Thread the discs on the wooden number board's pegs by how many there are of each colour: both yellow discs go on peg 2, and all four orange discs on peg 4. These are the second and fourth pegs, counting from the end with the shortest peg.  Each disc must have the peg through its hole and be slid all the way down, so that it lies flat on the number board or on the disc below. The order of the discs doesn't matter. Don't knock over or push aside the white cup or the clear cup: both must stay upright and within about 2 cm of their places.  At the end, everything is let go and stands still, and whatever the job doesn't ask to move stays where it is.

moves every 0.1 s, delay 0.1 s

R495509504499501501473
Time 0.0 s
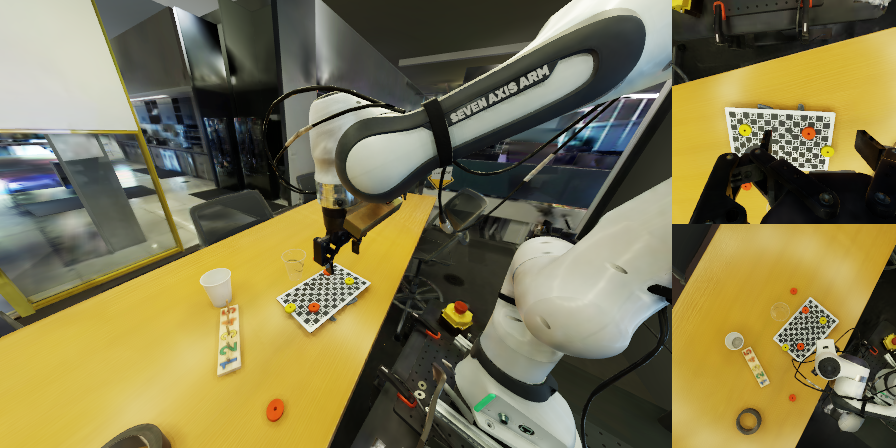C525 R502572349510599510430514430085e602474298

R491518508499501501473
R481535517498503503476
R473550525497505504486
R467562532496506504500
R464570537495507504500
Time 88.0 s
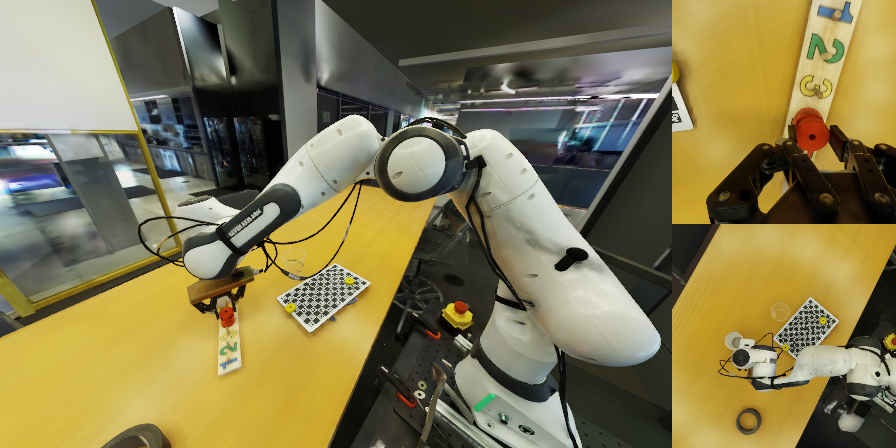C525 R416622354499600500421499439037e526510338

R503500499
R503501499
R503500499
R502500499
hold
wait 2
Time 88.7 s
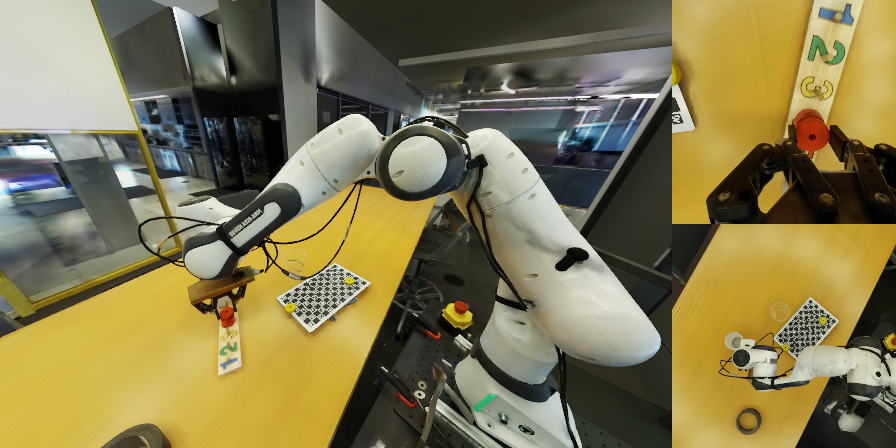C525 R417622354500600500421499439037e527509338

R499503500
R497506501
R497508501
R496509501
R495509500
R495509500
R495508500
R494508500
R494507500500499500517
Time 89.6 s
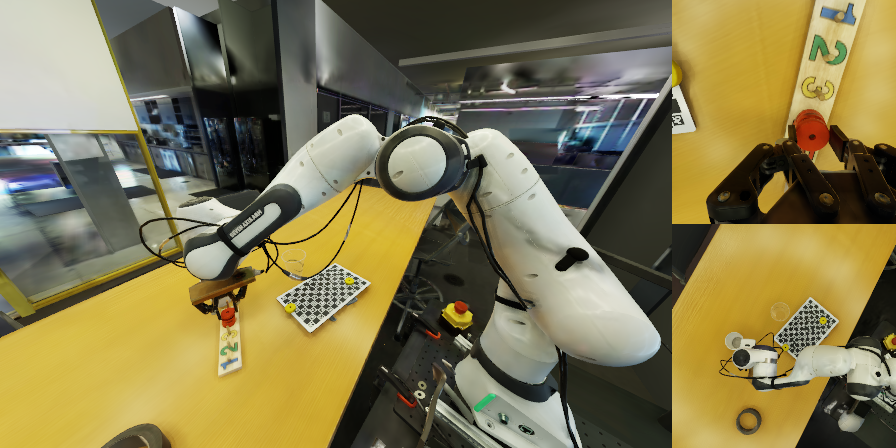C525 R418623354500600500421500439037e526509338

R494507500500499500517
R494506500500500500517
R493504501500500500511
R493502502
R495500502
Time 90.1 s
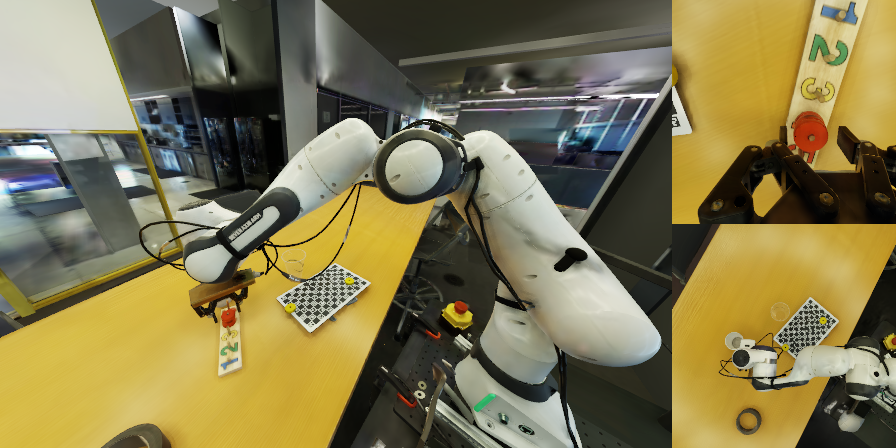C525 R417625354500600499421500439054e526511338

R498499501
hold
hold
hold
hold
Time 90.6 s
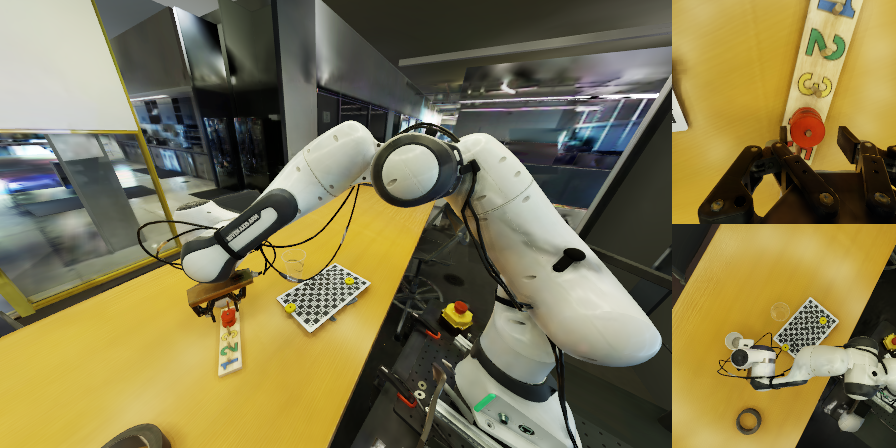C525 R416625354500600499421500439054e525512338

hold
R503490501
R506480501
R526475508
R547472513
R571477519
R588483522
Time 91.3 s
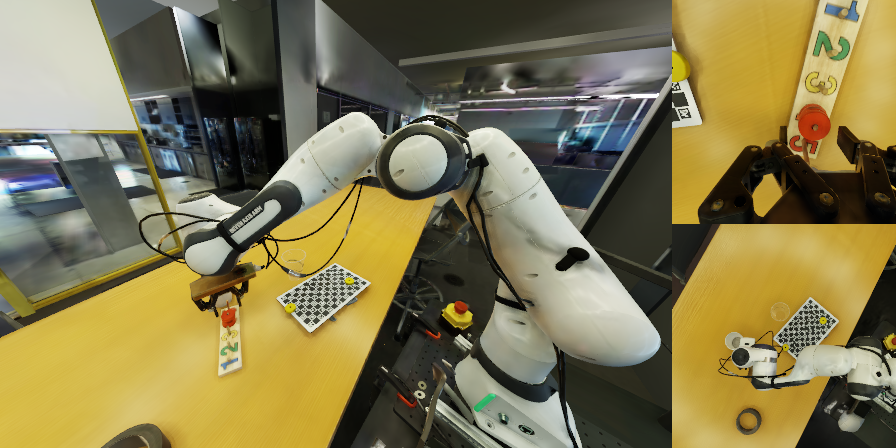C525 R420620357501600501421501438054e528507338

R591489520499500502500
R590493516498500503500
R581497510498500503500
R572499506499500503500
R558502502499500504500
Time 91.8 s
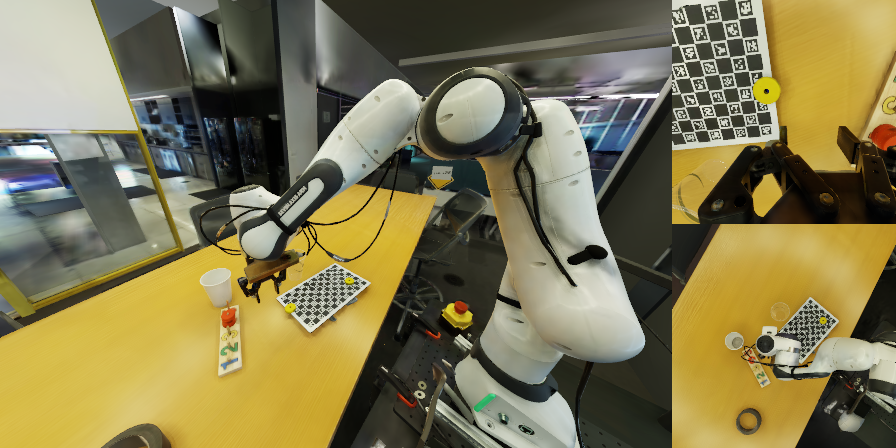C525 R447618367504600501422503438054e543492339

R547505500499500504500
R533506498499500504500
R523507497499501504500
R514504497499501504500
R509501497499501504500
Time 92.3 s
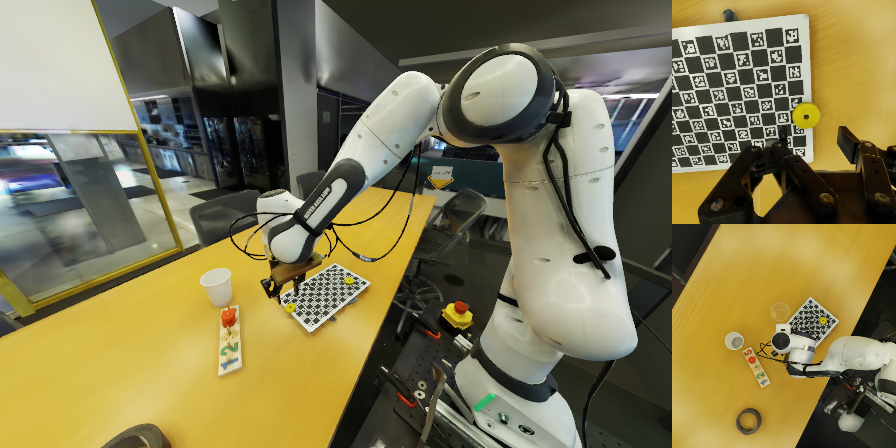C525 R460622368504600501422503437054e550487338

R506498497499501504500
R505496498499501504500
R505496498499501504500
R505496498499501503500
R504497498
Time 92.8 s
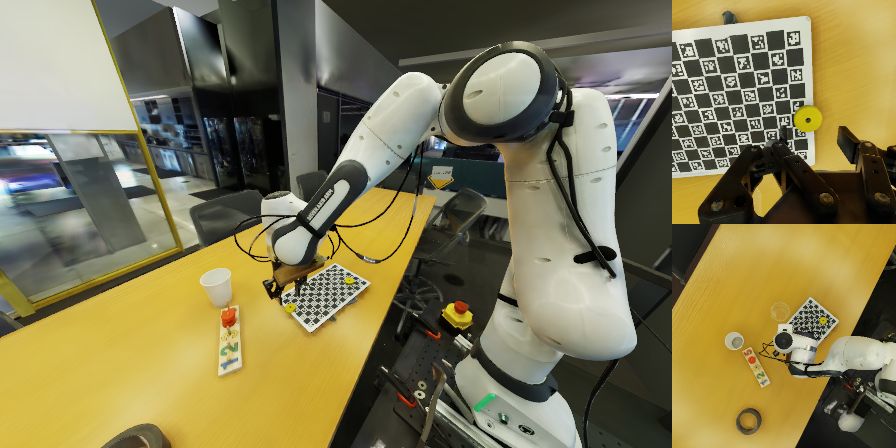C525 R461622368501600500422501437054e550487338

R502498497
R500499497
R499500497
R498501499
R498501500
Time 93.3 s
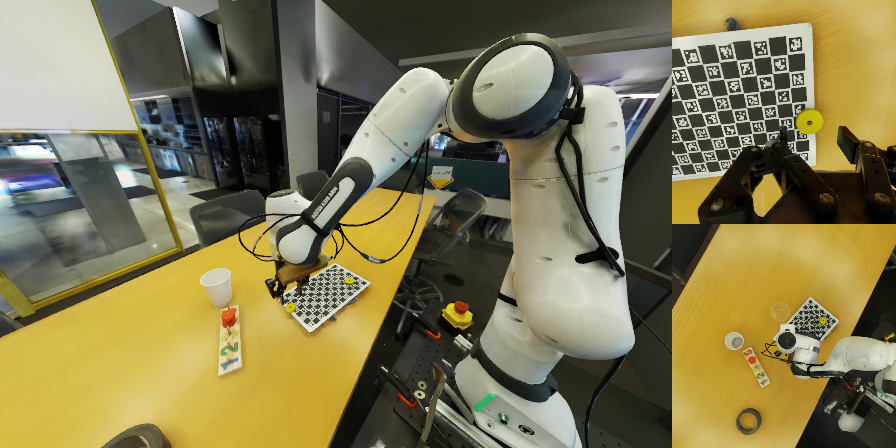C525 R462621368500600500422500438054e552485338

R498501501
R498501501
R498501501
R498501500
R498501500
R498501500
R498501501
R498501501
R498501501
R498501501
R499502500
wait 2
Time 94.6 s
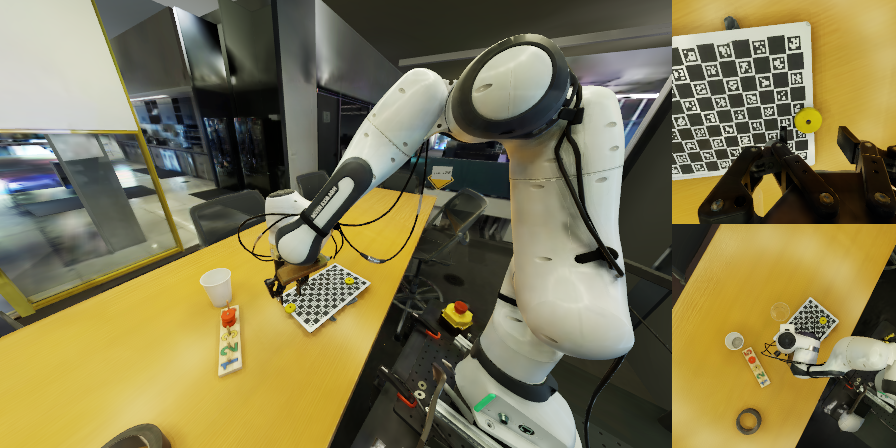C525 R462621368500600500422500438054e552485338

hold
R498508500499500497500
R496515500498500495500
R497522500498500494500
R497525500498500493500
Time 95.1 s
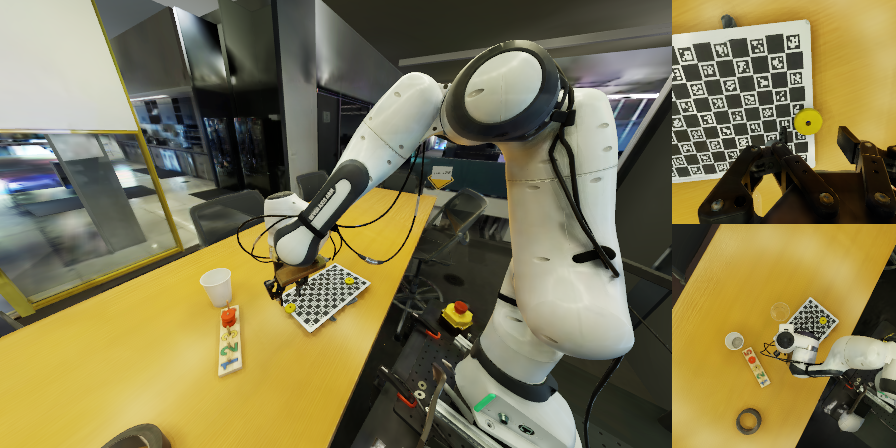C525 R461623368501600498422500438054e550487339

R499524500499500494500
R500520500500499495500
R501514501501499496500
R501509502502499497500
R502504502502499498500
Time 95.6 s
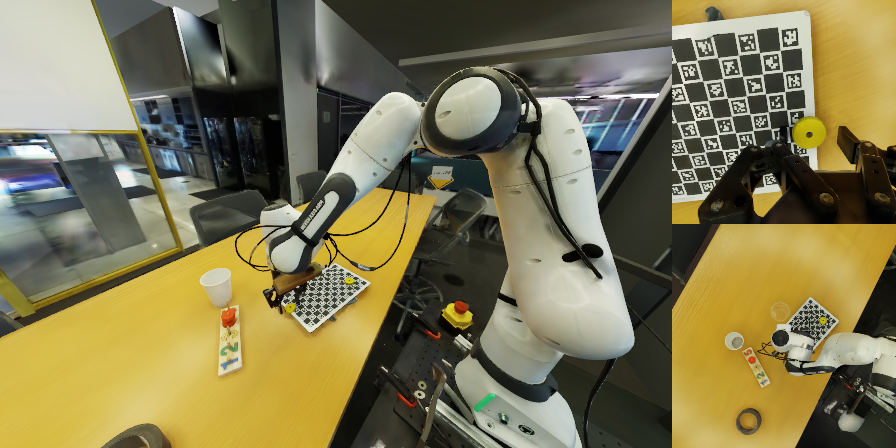C525 R460632367505600495421501438054e545492343

R503501502503499498500
R504499502503499498500
R504499502503499498500
R504499501503500498493
R504499501503500498493
R504499501503500498495
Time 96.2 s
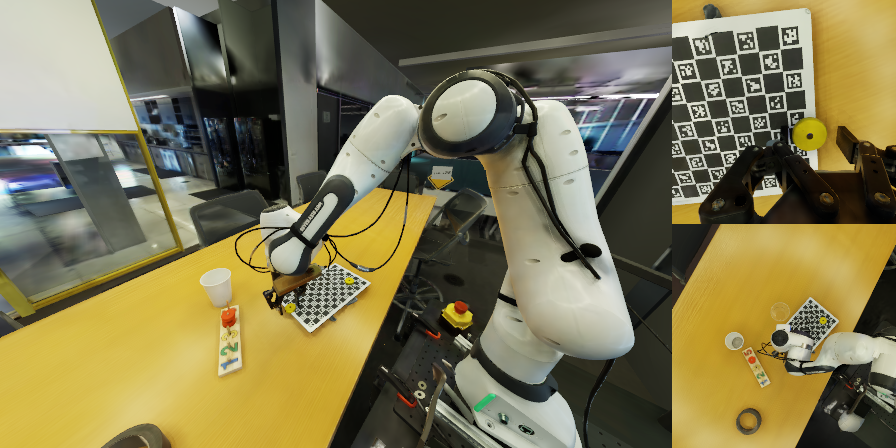C525 R460632367505600495422501438050e545493343

R504499502
R504499501
R503499501
R503498501
R502498501
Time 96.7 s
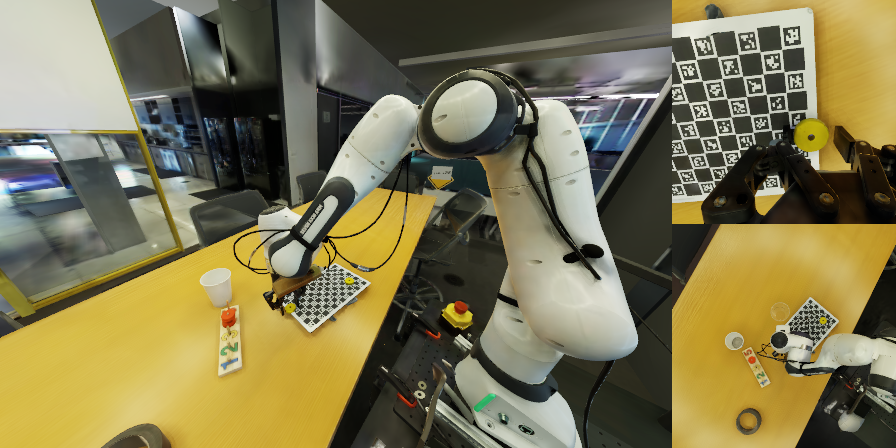C525 R460633367507600497422503438047e544493342

R501497501
R501497500
R500498500
hold
R500500499500499500460
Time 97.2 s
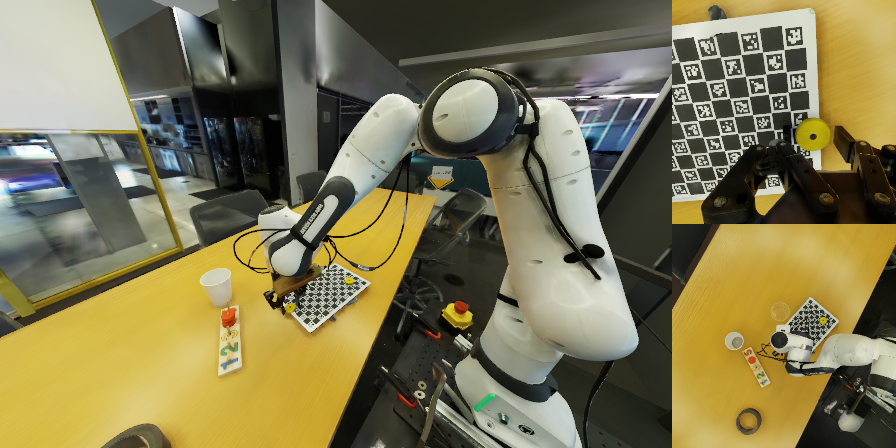C525 R461632368507600497422504438047e544492342

R500500499500499500460
R501500499499499500460
R500500499499500500463
R500500499499500500463
R500500499499500500463
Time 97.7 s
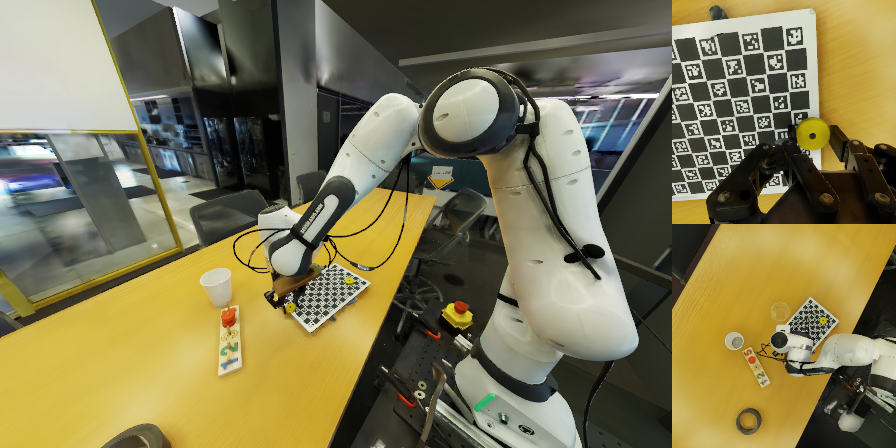C525 R461632368507600497422504438037e544492342

hold
hold
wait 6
R497491497
R494481494500500501490
R478473479501500502490
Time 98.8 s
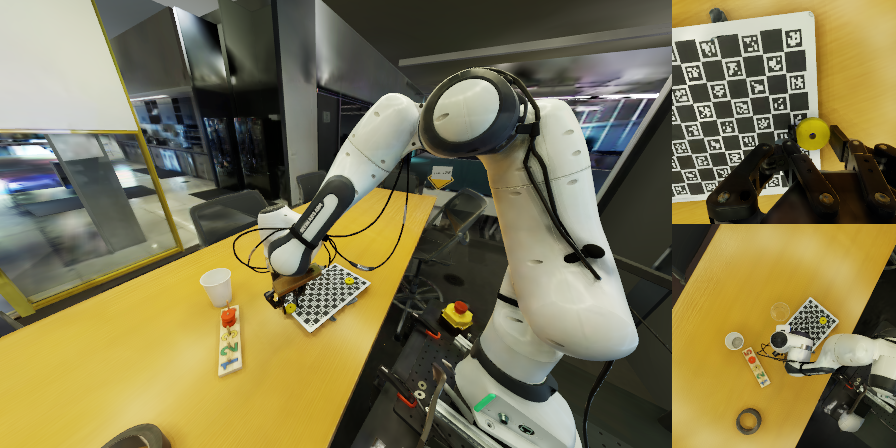C525 R461632367507600497422504438037e544492342

R464469465501500503490
R452472453502501503490
R446478446502502503490
R446486447502502503490
R448493452502502503490
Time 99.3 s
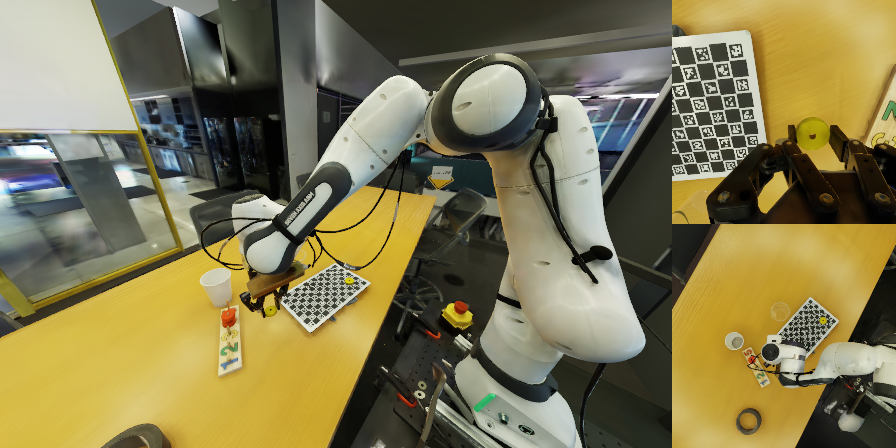C525 R447621353504600497423501437037e544491337

R453501461502503502490
R456506468502503501490
R462512476503503501490
R466517482503502501490
R475521490503502501490
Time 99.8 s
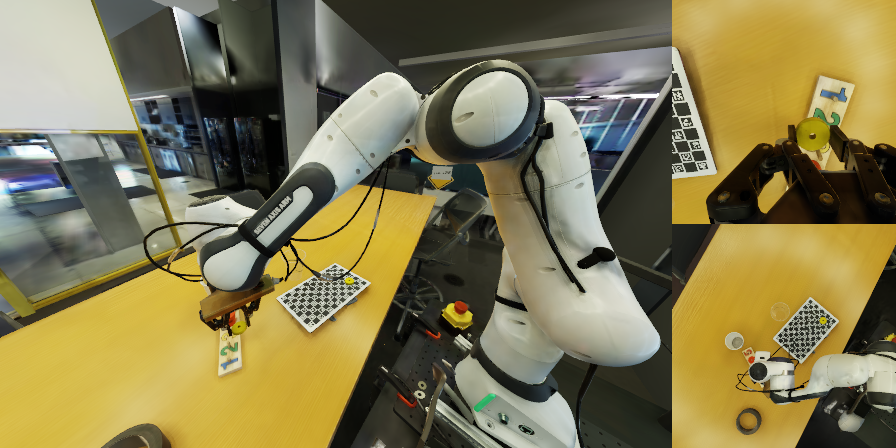C525 R433617337500600497422499437037e538494332

R482523497503502500490
R486522502503502500490
R487519505503502500490
R488516505504502501490
R488514505504502501490
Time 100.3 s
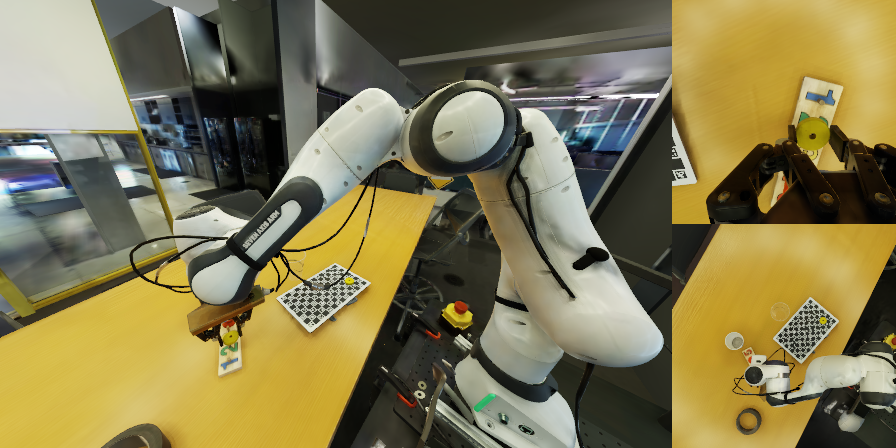C525 R429622334501600496422499437037e533498332

R490513504504502501490
R490513504504501501490
R490513504504501501490
R490513504504501501490
R491512504504501501490
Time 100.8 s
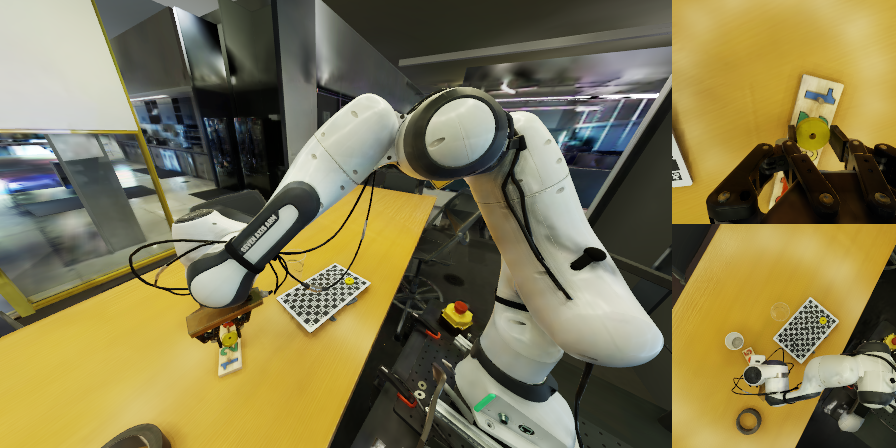C525 R428624334501600497422499437037e532500333

R491512504504502501490
R492512504504502501490
R492512505504502501490
R492511505504501501490
R492510505504501502490
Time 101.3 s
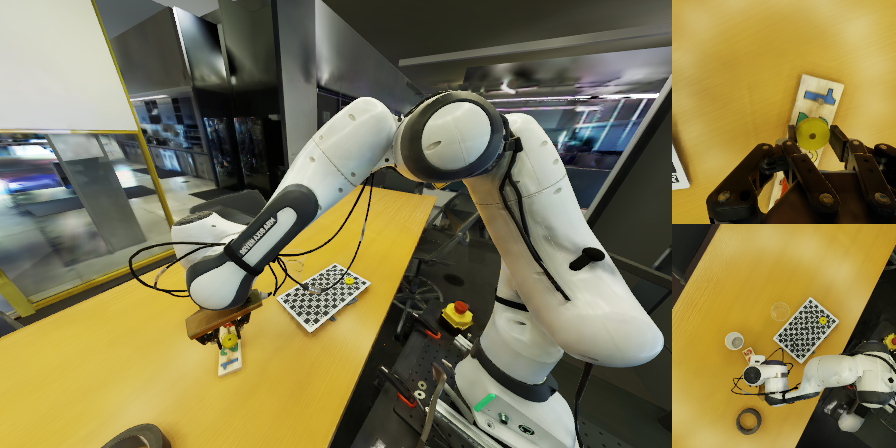C525 R428625334502600496422499438037e531501333

R492509505504501502490
R492509504504501502490
R492509504504501502490
R492508503503501502490
R494506501
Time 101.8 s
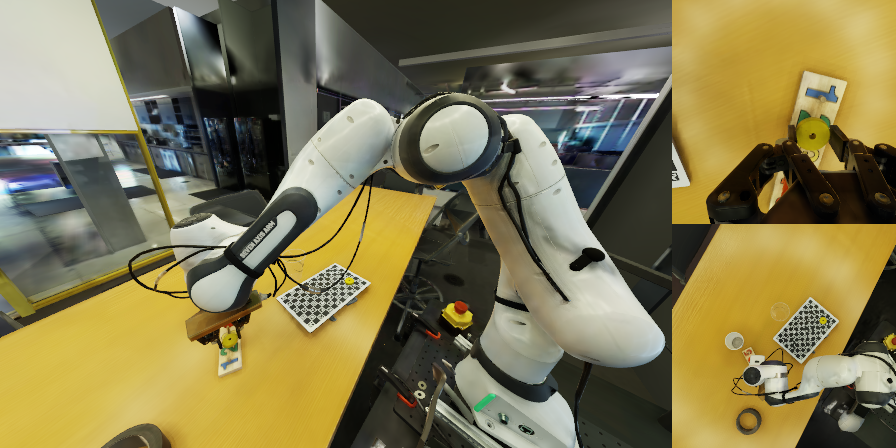C525 R427626335501600499422500438037e531502332

R496504501
R498503501
R500503501
R500503501
R501503501
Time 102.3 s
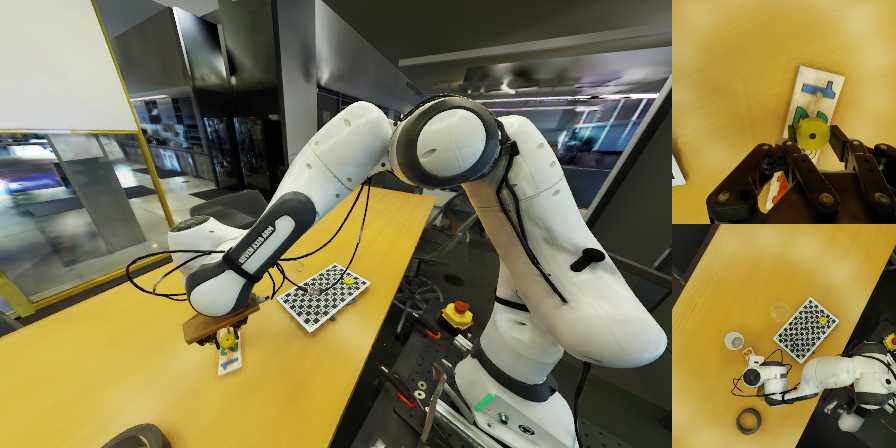C525 R426627335500600500421500438037e530502332

hold
R500498500
R500495499
R500495500
R499499500
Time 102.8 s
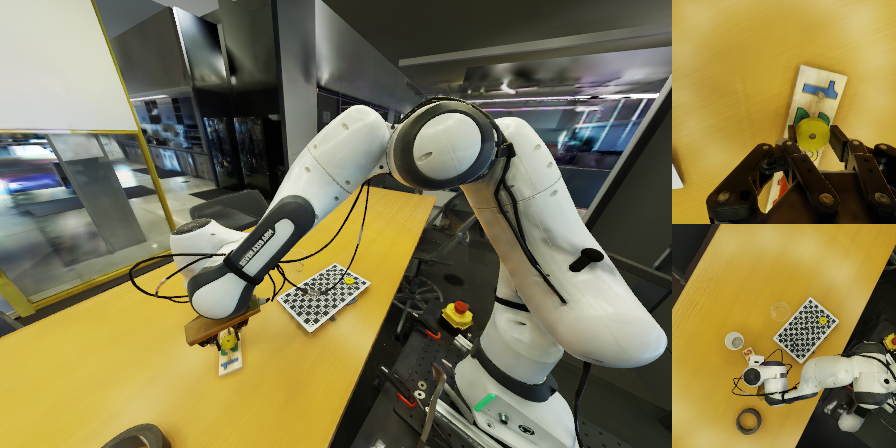C525 R426629336500600500421500438037e529503332

R498503500
R498505500
R497508500
R497511501
R497512501
R497511501
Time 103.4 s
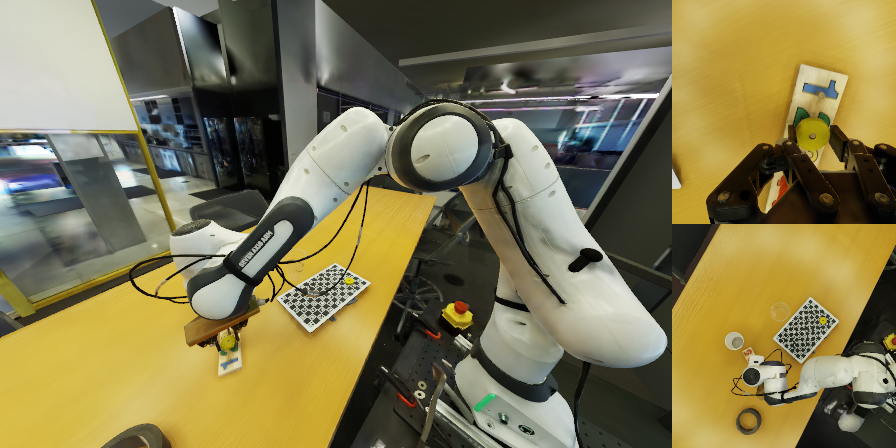C525 R425630336500600500421500438037e529504332

R497509501
R497506501
R497504501
R498503501
R498502501500500500517
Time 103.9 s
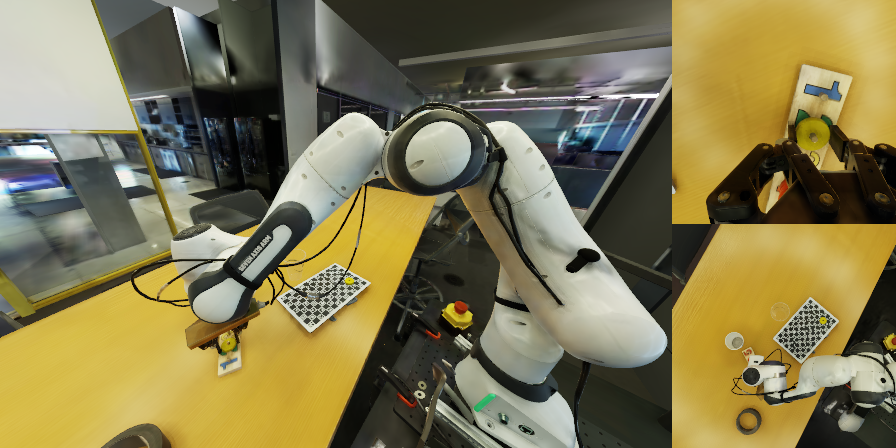C525 R425632336500600500421500438037e528505333

R498502500500500500517
R499501500500500500517
R499501500500500500510
hold
hold
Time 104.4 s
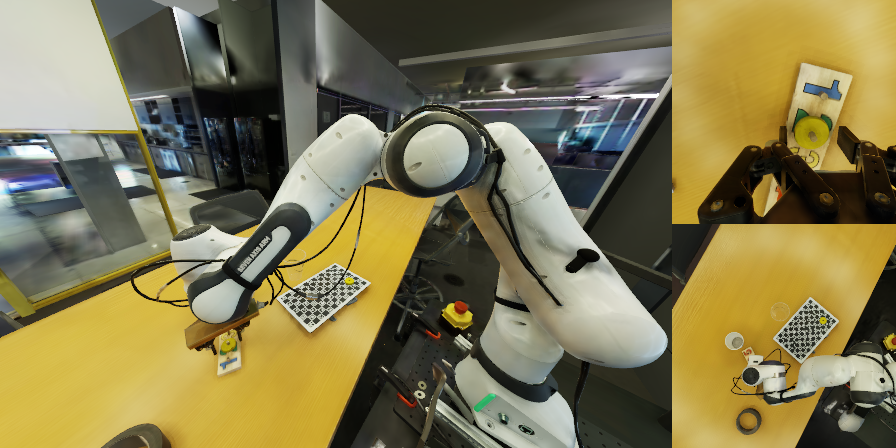C525 R425632336500600500421500438054e527506333

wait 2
R501488500
R502476500
R521469514
R543465527
R568468541
R586472550
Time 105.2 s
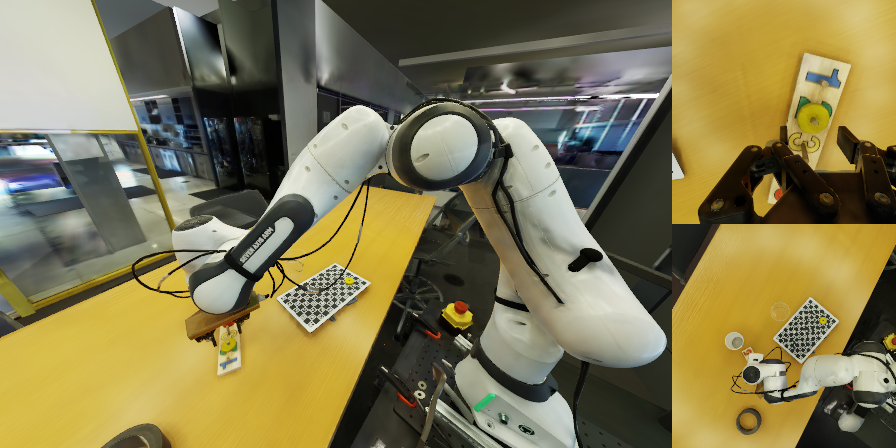C525 R426627340498600501421499439054e531502333

R594477553
R597480551
R597483547
R595484544
R594485543
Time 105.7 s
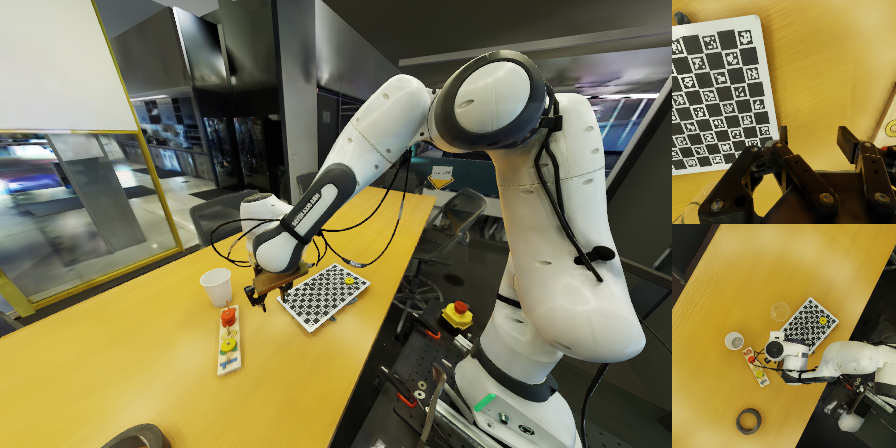C525 R453621363501600501420501439054e547489337

R592486543
R591487543
R589487543
R585489541
R580491538
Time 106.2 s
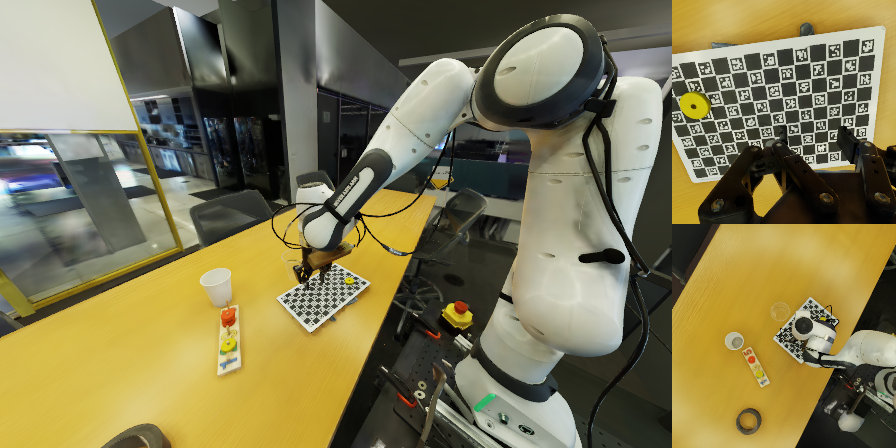C525 R483618383501600500420501439054e562480337

R570493532
R562496526
R550498519
R542501514
R531503507
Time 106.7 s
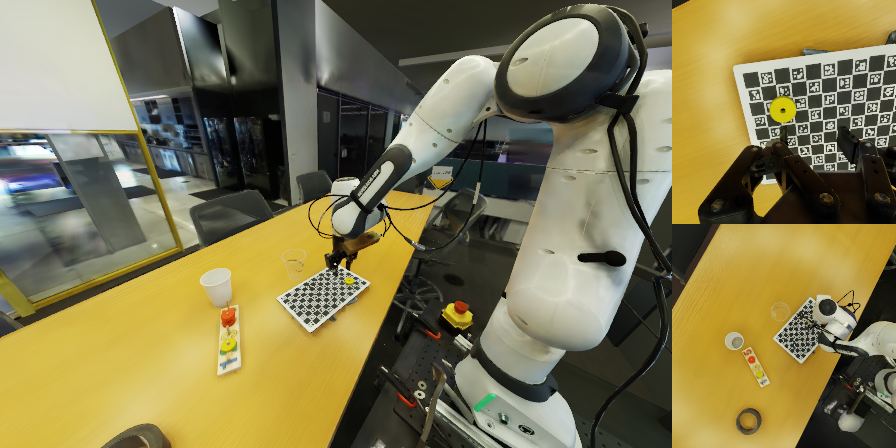C525 R505618398501600500420501439054e571477336

R523505502
R515503497
R510501495
R507499495
R507499495
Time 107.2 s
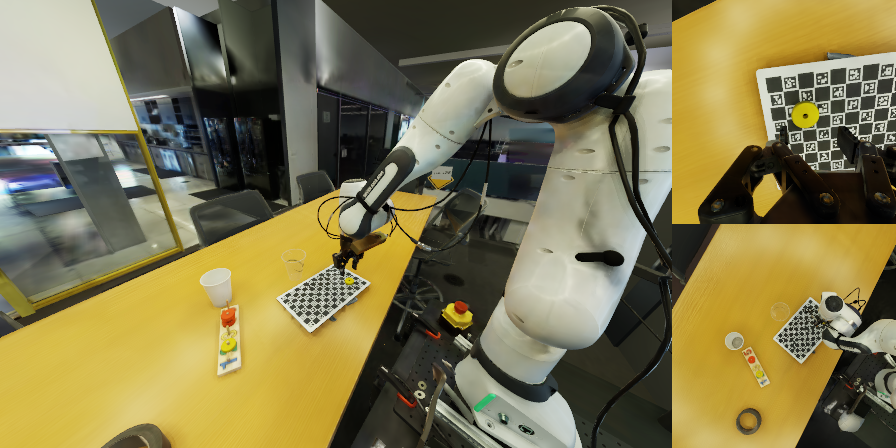C525 R510620401501600500421501439054e572477337

R507498496
R505497496
R502497496
R500497497
R499498498
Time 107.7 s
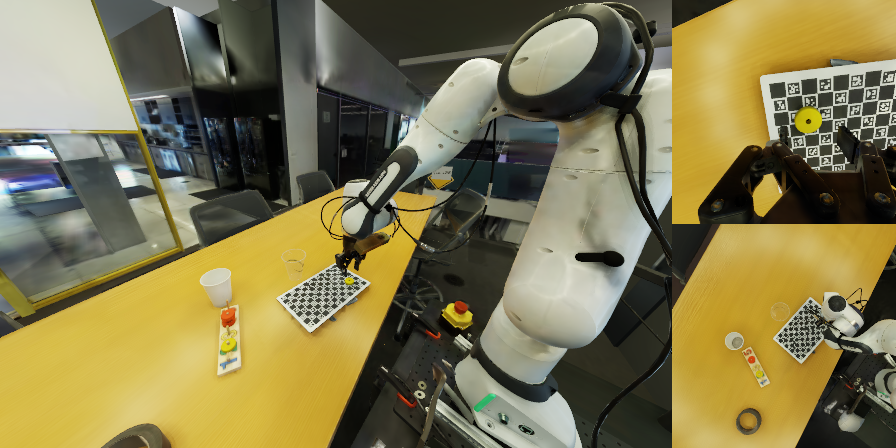C525 R512620400500600499421500438054e573477336

hold
hold
hold
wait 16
R498508502499499498500
R498516502498499495500
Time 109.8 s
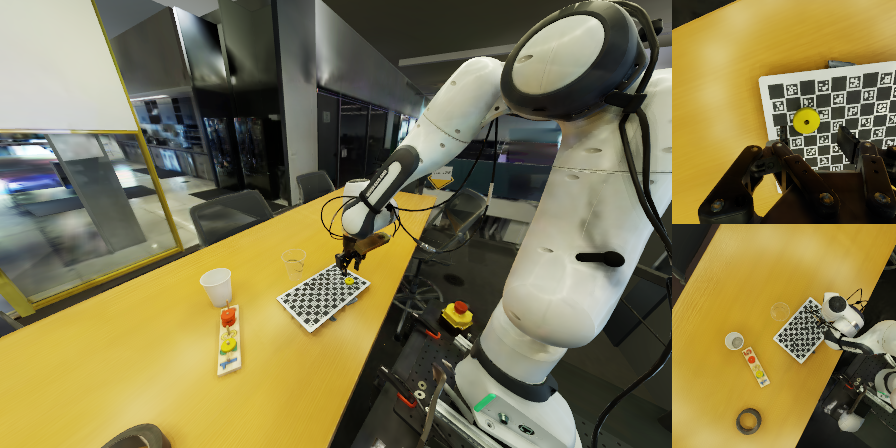C525 R512619399500600499421499438054e573477336

R499523501497499494500
R500526501497499493500
R500524500498500494500
R500520500499500496500
R500514500500500497500
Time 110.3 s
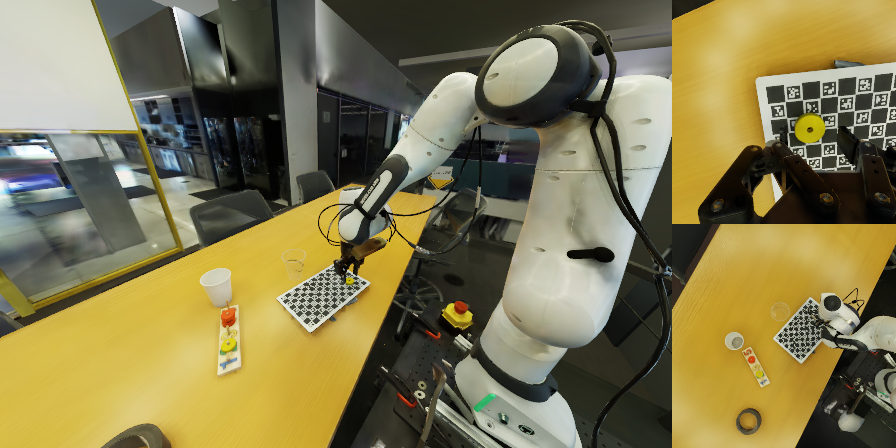C525 R512626400503600497422500438054e569479341

R500509501
R500505501
R501502501
hold
hold
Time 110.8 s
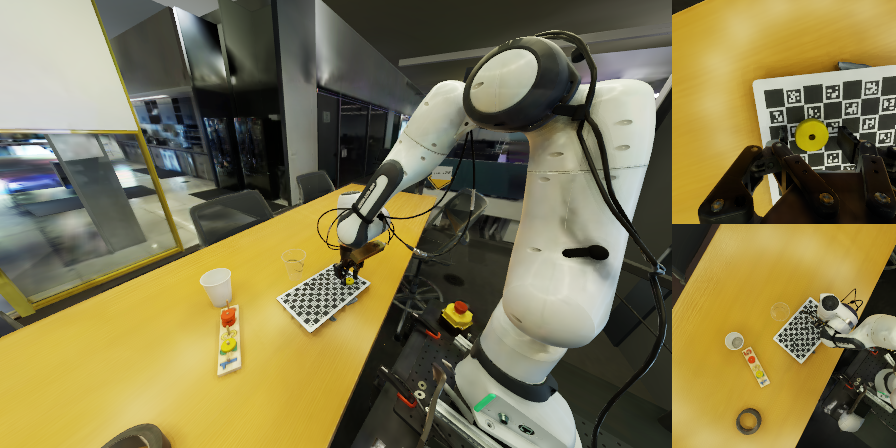C525 R512630399505600495422501438054e567481344

R501500501502500499494
R501500501502500499494
R501500500501500499491
hold
R501501500501500499460
R501501500501500500460
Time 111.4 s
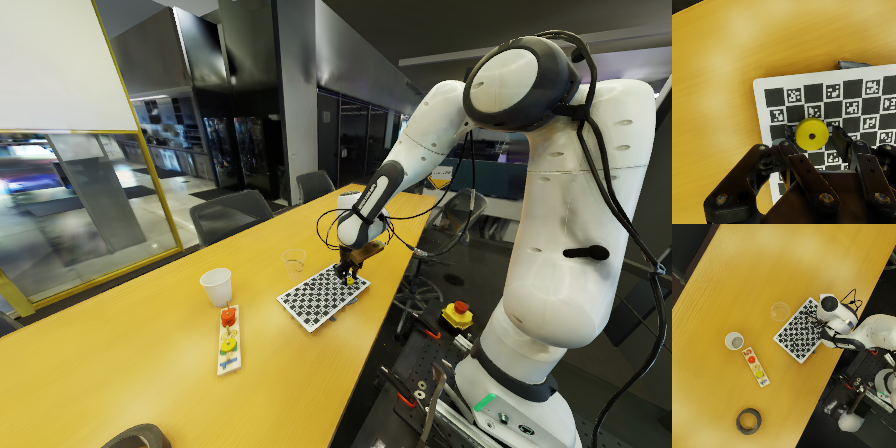C525 R512630399506600496422502438042e567481344

R501500500500500500460
R501501499500500500463
R501501499500500500463
R501501499500500500463
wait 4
R497492495
R492483492
R472478477
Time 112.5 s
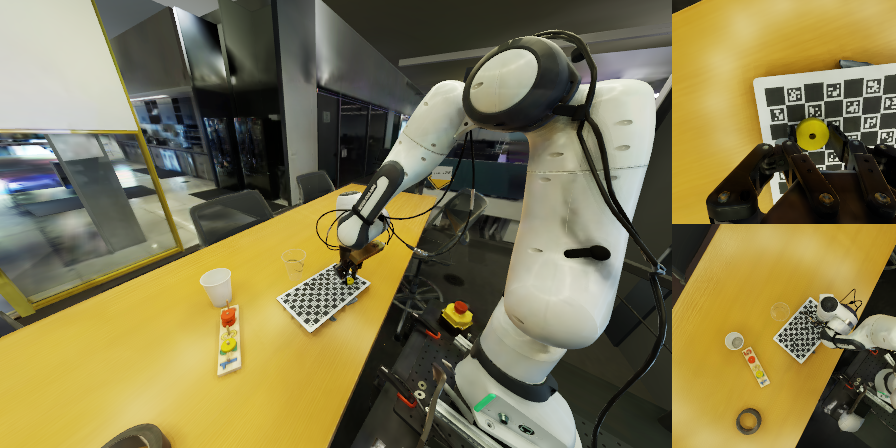C525 R512630400506600497422503438037e566481343

R454473463500500501490
R438473449
R429475442499500501490
R427478440
R427481442499501500490
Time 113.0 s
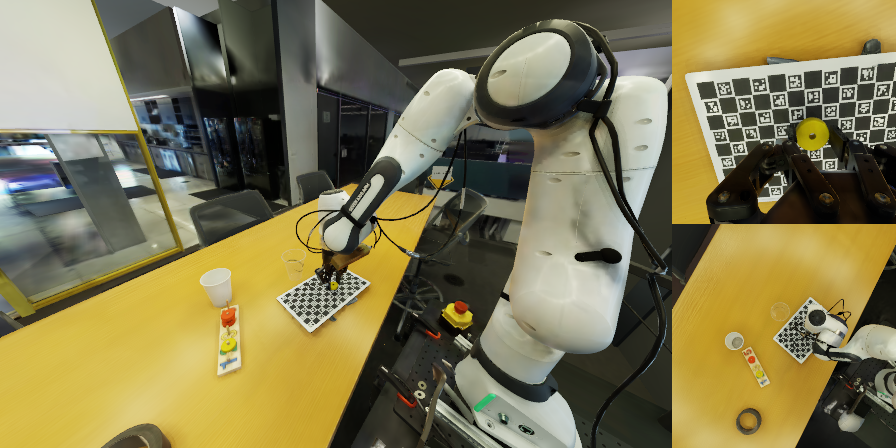C525 R493625386503600499422502437037e563480338

R427485444
R426489446499502499490
R425493448
R424495449499501499490
R425496451
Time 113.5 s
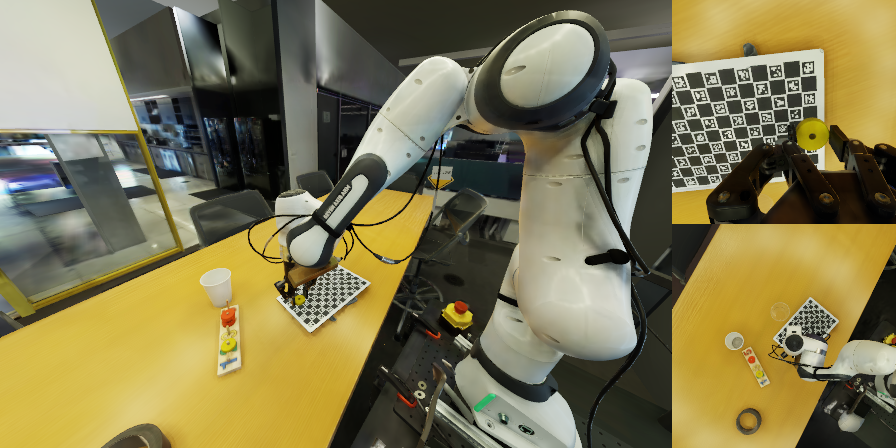C525 R467620363500600500422500438037e556483334

R427497452
R432498456
R436499460499501498490
R443500465
R449501469
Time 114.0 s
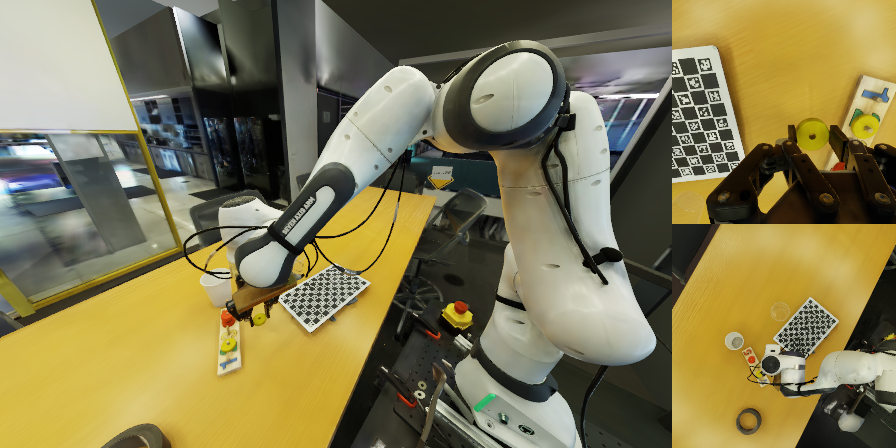C525 R442619345499600500422499438037e543490332

R458503475
R463505479500501498490
R474507486
R482509492
R488508497
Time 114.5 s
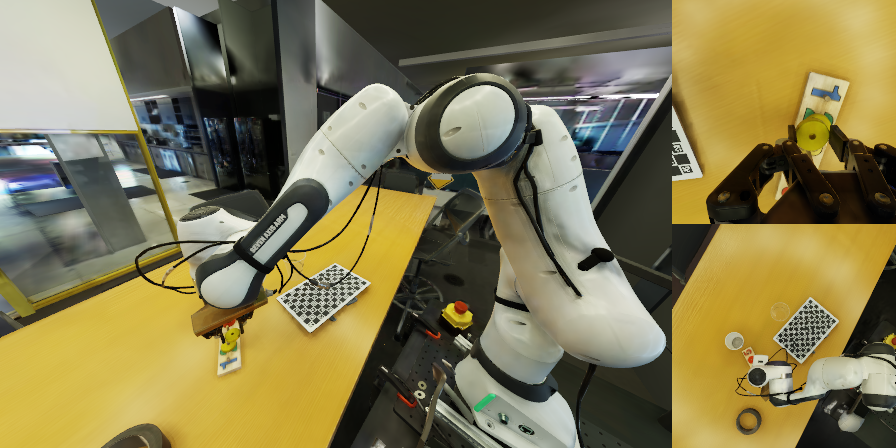C525 R429622336498600500421499438037e534497331

R491506501
R492503502
R493501502
R494500502
R494500501
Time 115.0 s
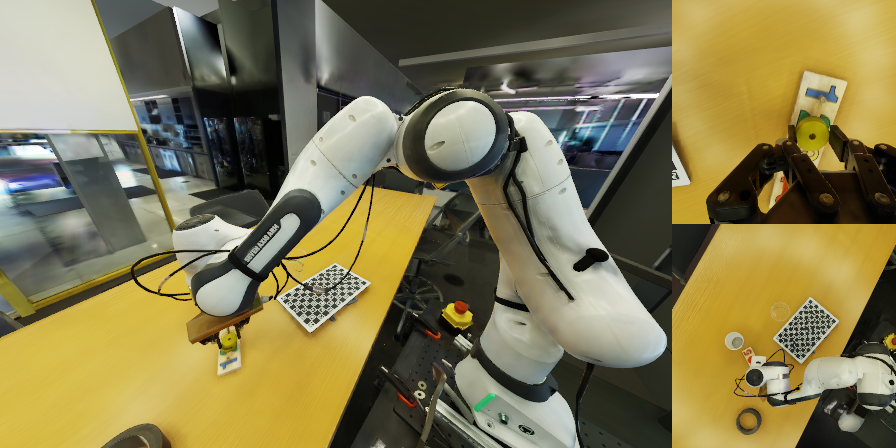C525 R427626335498600500421499438037e531500331

R495499501
R495500501
R496500501
R497501501
R497502501
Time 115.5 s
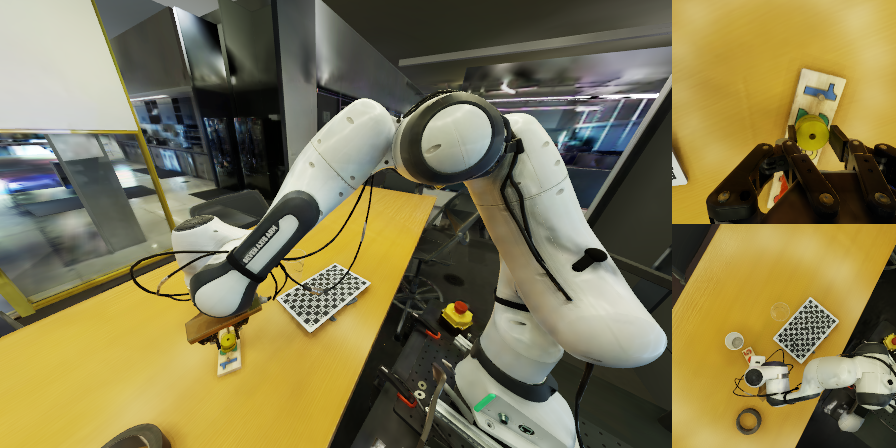C525 R426626335498600500421499438037e531501332

R498503501
R498503501
R498503501
R498503501
R498503501
R498503500
R499503500
R500503500
hold
R499495500
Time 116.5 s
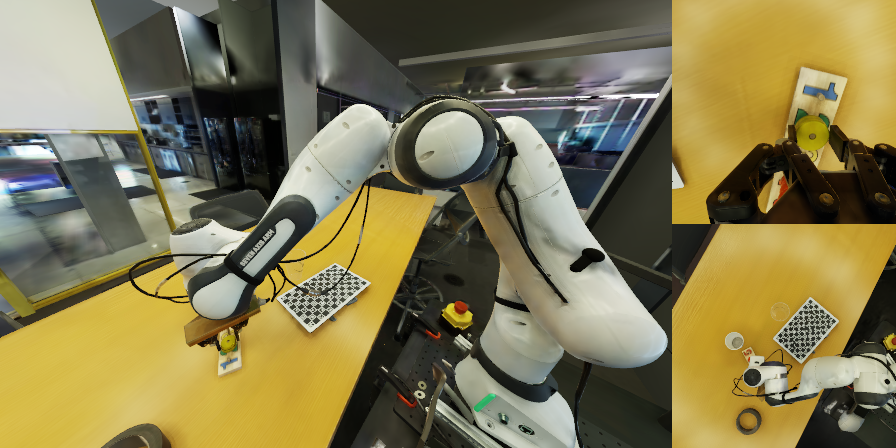C525 R426629335500600500421500439037e529503332

R499493500
R500493500
R501496500
R502497500
R502498500
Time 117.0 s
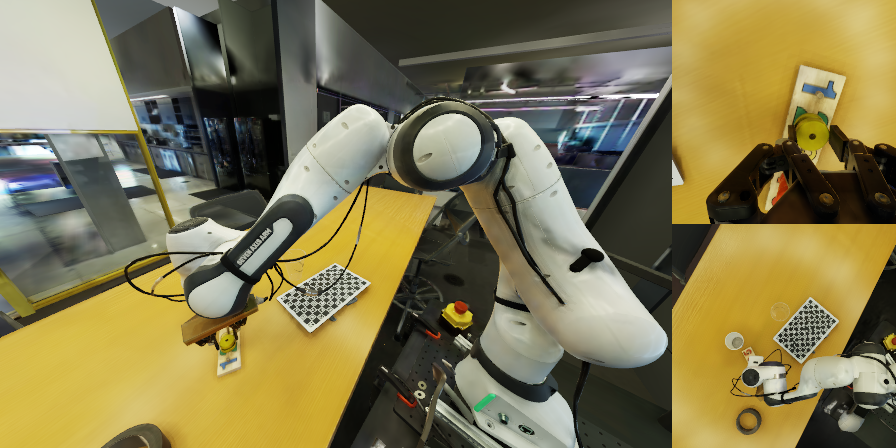C525 R425628335500600500421500439037e529503332

R503498500
R503498500
R503498500
R503498500
R503499500
R503500499
R503500499
R502501499
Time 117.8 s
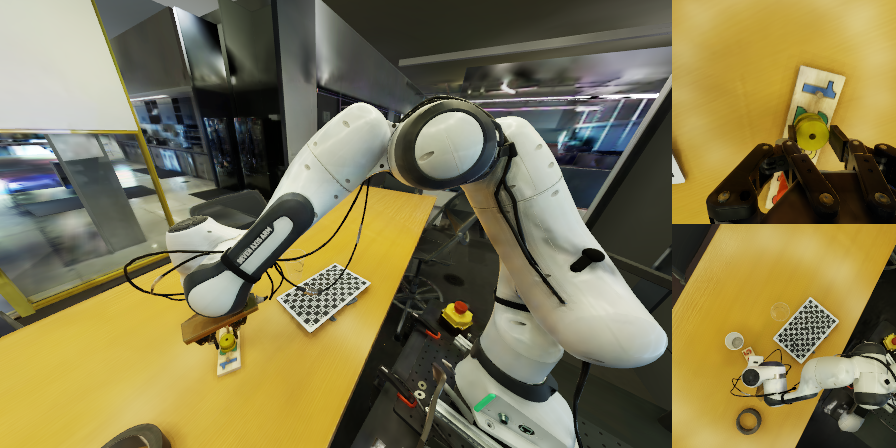C525 R425627336500600500421500439037e529503332

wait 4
R498503501
R497506501
R497508501
R497509501
R496509501
R495508501
